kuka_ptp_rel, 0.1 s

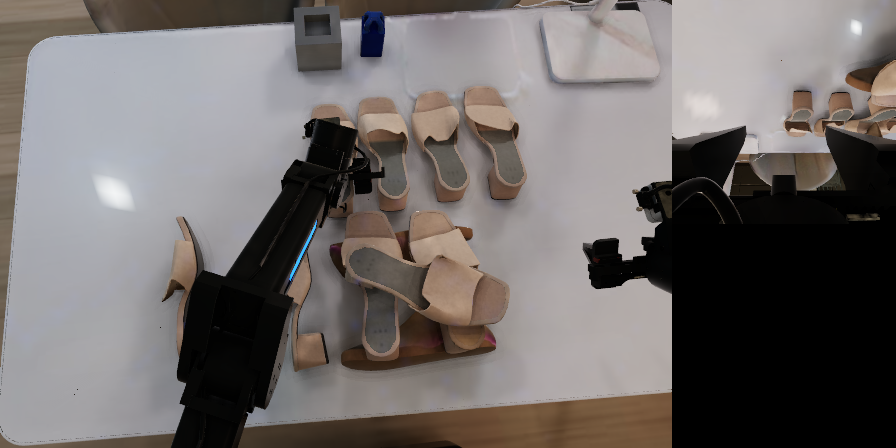R joints -20 95 46 -9 -10 -17, 361 -352 207, 53 0 -85, 1 100 1, 75. L joints -23 171 138 -24 1 -20, 583 0 38, 46 -20 -87, 10 98 -17, 52. Camera 233 45 804, 32 -4 -95, -11 -99 0

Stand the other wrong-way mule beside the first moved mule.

R: GRIP(76.2)
L: PTP_REL {A1 -0.02, A2 -0.13, A3 -0.35, A4 0.39, A5 -0.08, A6 0.03}
L: GRIP(11.7)
